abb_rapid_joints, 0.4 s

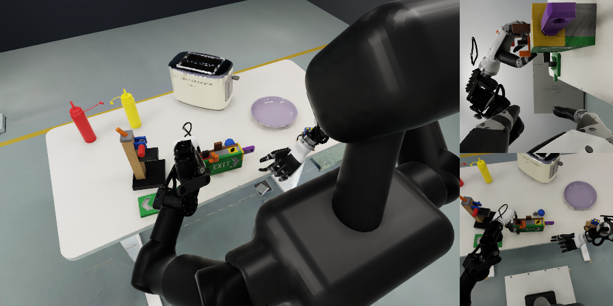R joints 92 -34 -47 83 65 20 -27, 361 -92 78, 29 96 0, -3 1 -100, 37, tips -21 113 186, -21 170 203, -34 117 152, -55 123 145, -76 129 139. L joints -37 10 -57 -92 109 -42 40, 472 69 84, -8 -45 -89, 98 -18 0, 46, tips 20 124 171, 22 204 183, 30 145 130, 52 150 125, 74 154 119. Camera -105 274 811, 58 -31 -75, -47 -88 0
T_ROB_R: MoveAbsJ [92.1,-34.2,-47.2,83.0,64.7,19.6,-26.9], vmax, fine, tool0;
T_ROB_R: g_MoveTo 36.6;
T_ROB_R: Set_thumb [-21.0,113.4,185.8];
T_ROB_R: Set_index [-21.4,170.0,203.1];
T_ROB_R: Set_middle [-33.8,117.4,151.8];
T_ROB_R: Set_ring [-54.9,123.2,145.2];
T_ROB_R: Set_little [-76.0,129.3,139.4];
T_ROB_L: MoveAbsJ [-37.5,10.4,-56.7,-91.5,108.9,-42.4,39.8], vmax, fine, tool0;
T_ROB_L: g_MoveTo 45.9;
T_ROB_L: Set_thumb [20.0,124.3,171.2];
T_ROB_L: Set_index [21.8,203.7,182.9];
T_ROB_L: Set_middle [30.3,145.3,130.4];
T_ROB_L: Set_ring [52.2,150.1,124.8];
T_ROB_L: Set_little [73.5,154.0,119.0];

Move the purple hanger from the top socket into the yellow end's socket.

T_ROB_R: MoveAbsJ [93.3,-33.1,-49.5,82.9,66.0,20.9,-26.4], vmax, fine, tool0;
T_ROB_R: g_MoveTo 44.1;
T_ROB_R: Set_thumb [-21.0,113.9,185.7];
T_ROB_R: Set_index [-21.5,169.3,203.1];
T_ROB_L: MoveAbsJ [-35.0,7.3,-56.3,-91.6,111.2,-39.9,42.4], vmax, fine, tool0;
T_ROB_L: g_MoveTo 0.0;
T_ROB_L: Set_thumb [19.7,123.8,171.2];
T_ROB_L: Set_index [21.8,203.2,183.0];
